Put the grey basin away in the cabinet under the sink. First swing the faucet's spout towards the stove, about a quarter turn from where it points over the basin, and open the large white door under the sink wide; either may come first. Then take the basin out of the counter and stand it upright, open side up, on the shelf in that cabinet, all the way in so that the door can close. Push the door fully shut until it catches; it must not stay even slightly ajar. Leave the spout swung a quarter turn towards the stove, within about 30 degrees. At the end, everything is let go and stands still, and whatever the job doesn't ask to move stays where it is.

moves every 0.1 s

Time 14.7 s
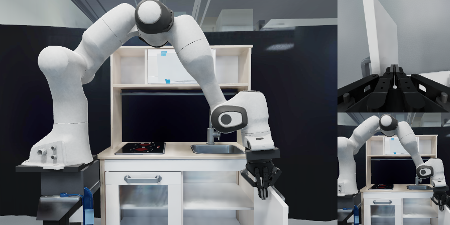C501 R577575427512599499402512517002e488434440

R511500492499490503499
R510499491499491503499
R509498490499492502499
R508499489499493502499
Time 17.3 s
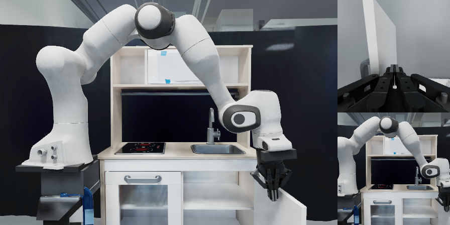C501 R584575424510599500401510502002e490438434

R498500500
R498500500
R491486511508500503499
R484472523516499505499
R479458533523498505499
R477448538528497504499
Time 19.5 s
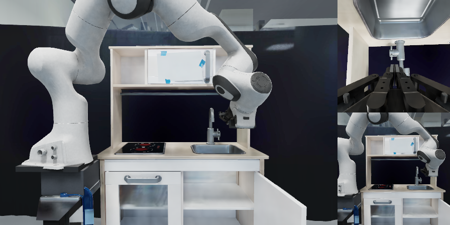C501 R566519494495540591400495496002e475423412

R512479529519504496499
R513479532519505495499
R514476538520506495499
R514480530517506495499
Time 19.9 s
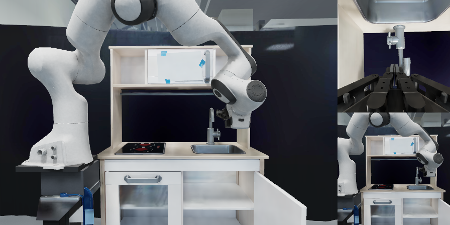C501 R565515505494528596400496495002e477426412

R515483532515506496499
R516486534514506496499
R517487541514506496499
R518490534512507496499
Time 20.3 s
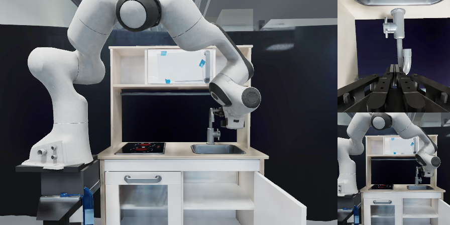C501 R563511515493519598400496494002e479429413

R517491535512507496499
R515490536513508496499
R515490534513508496499
R503492525511508496499
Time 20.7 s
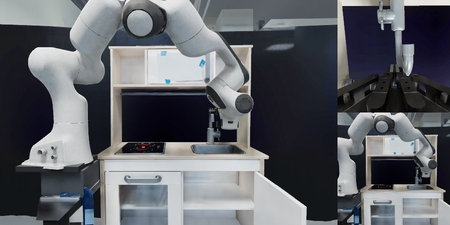C501 R560510527493511599400497493002e482432415

R492494515508508497499
R484495506506508497499
R478494501505508497499
R477493501504508497499
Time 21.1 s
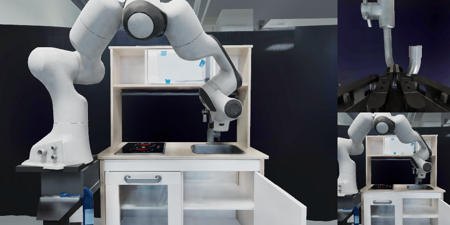C501 R552510532494507600400497494002e482433414

R478492503502507497499
R488492501501507497499
R493491505500507497499
R497491506500507497499
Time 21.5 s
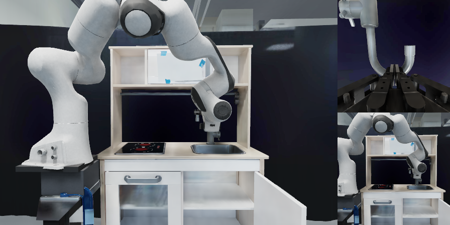C501 R544510535494506600400497494002e480431412

R499491507501507496499
R502492505501507496499
R505493505501507497499
R508494504500507497499
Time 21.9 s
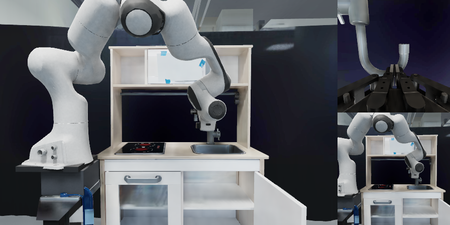C501 R541510539494506600400497494002e480431413

R510494504500507497499
R510494505500507497499
R510494507501506497499
R510494508501506497499
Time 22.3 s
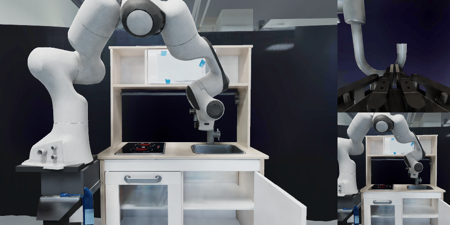C501 R539510541494506600400497494002e480430413

R512495505501506497499
R513495503500507497499
R515495500501507497499
R515495499501507497499
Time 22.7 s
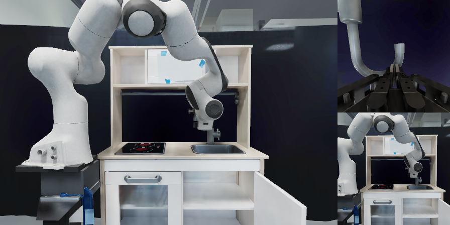C501 R539510542494506600400497494002e481430414

R515494498501507497499
R515494498501507497499
R513495498501506497499
R510495498501504498499
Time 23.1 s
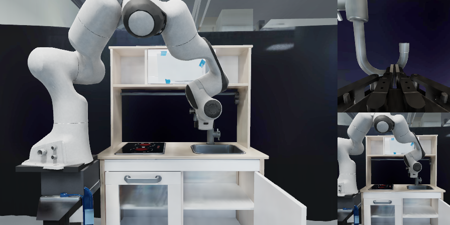C501 R541509542498506600400499499002e480430414

R507496497
R505497497
R503498498
hold
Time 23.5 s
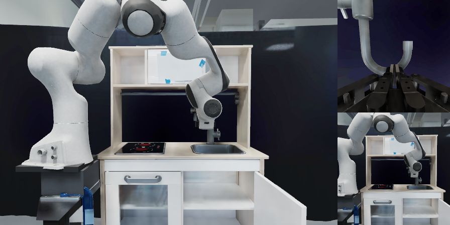C501 R542508541500505600400500500002e480430414

hold
hold
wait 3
R497505487498500500514
R494509472496500500500
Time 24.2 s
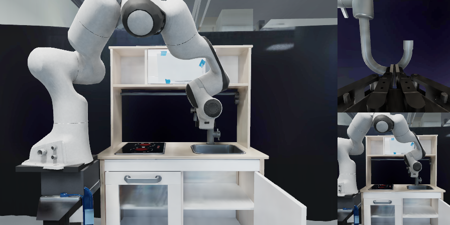C501 R543508541501505600400500501008e480430413

R491512459494500500500
R488512461494499500492
R482515458492497500500
R477518459491496500500
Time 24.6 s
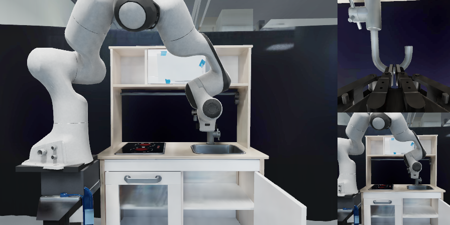C501 R544512530505510599400499505005e476427409

R474522457489494500507
R476517465491494500508
R476520466490494501517
R475524466489494502510
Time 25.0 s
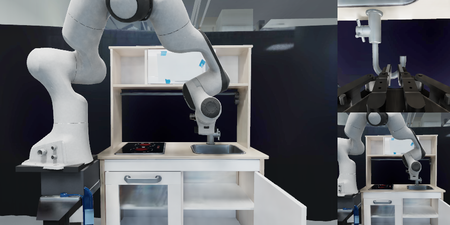C501 R540518520505518598400500505017e473423408

R473530464488495503509
R475525470490495503500
R475526469489495503509
R475528467488495503509
